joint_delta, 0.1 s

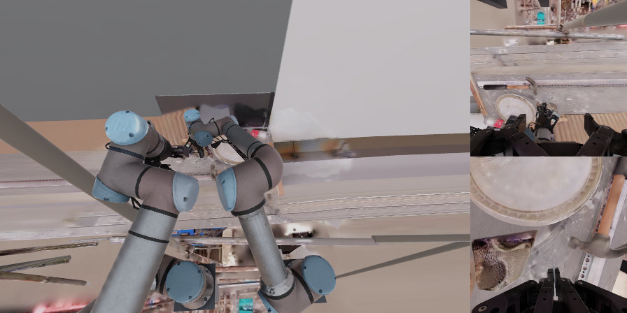R joints 116 -44 61 -107 -91 -81, 646 233 89, 0 0 -100, -95 -31 0, 4. L joints 72 -126 112 -101 -82 -15, 372 279 421, 45 -1 -89, 2 100 0, 88. Camera -76 61 967, 63 -3 -78, -5 -100 0

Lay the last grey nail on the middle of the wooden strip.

R500487507505500500496
